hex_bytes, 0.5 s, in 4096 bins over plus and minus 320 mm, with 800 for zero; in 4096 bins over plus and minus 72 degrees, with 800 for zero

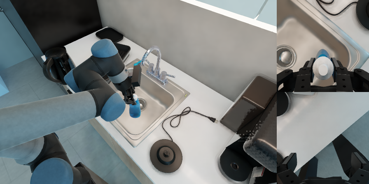R 299 442 -52, 0 100 -1, 5 -1 -100, 85. L -29 564 398, 31 95 -3, -8 -1 -100, 25. Camera 746, -1 79 62, 100 1 0

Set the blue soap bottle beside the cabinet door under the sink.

80080080080080080000361C96478A84A7F6718FFD
